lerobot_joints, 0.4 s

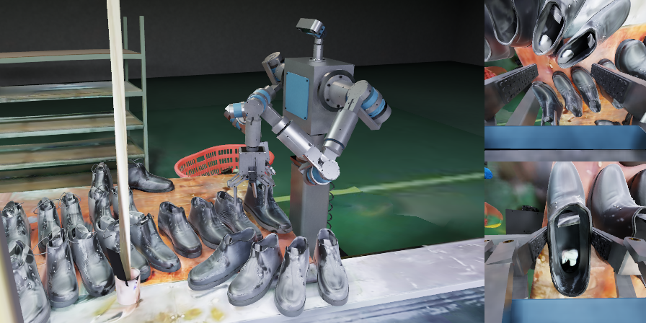R joints 151 -108 -140 -72 50 106 -28, 282 109 124, -4 27 -96, 99 11 -1, 65. L joints -132 -67 110 -101 -54 128 -113, 457 402 232, -4 -17 -98, 96 -26 1, 91. Camera 956 1671 887, -33 -88 -34, -94 35 0
{"right_j1.pos": 150.7, "right_j2.pos": -107.8, "right_j3.pos": -140.3, "right_j4.pos": -72.0, "right_j5.pos": 50.3, "right_j6.pos": 106.0, "right_j7.pos": -27.6, "right_grip.pos": 69, "left_j1.pos": -132.3, "left_j2.pos": -67.2, "left_j3.pos": 109.8, "left_j4.pos": -101.4, "left_j5.pos": -53.5, "left_j6.pos": 127.8, "left_j7.pos": -113.2, "left_grip.pos": 97}

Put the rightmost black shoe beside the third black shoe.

{"right_j1.pos": 150.1, "right_j2.pos": -109.6, "right_j3.pos": -143.1, "right_j4.pos": -65.5, "right_j5.pos": 49.7, "right_j6.pos": 100.3, "right_j7.pos": -31.7, "right_grip.pos": 32, "left_j1.pos": -132.3, "left_j2.pos": -67.2, "left_j3.pos": 109.8, "left_j4.pos": -101.4, "left_j5.pos": -53.5, "left_j6.pos": 127.8, "left_j7.pos": -113.2, "left_grip.pos": 100}
